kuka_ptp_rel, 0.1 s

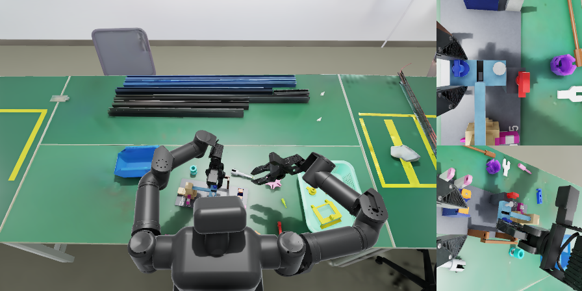R joints 102 -101 -89 -112 -47 10 52, 402 -171 225, 2 75 -67, 100 -1 1, 38. L joints 97 172 74 -53 -5 -54 -75, 409 24 98, -24 7 -97, 16 99 3, 36. Camera -161 -12 1384, 54 1 -84, 1 -100 -1

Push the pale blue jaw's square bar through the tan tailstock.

R: GRIP(39.3)
L: PTP_REL {A1 -0.02, A2 -0.39, A3 0.03, A4 -0.20, A5 -0.17, A6 -0.20, A7 0.01}
L: GRIP(0.0)
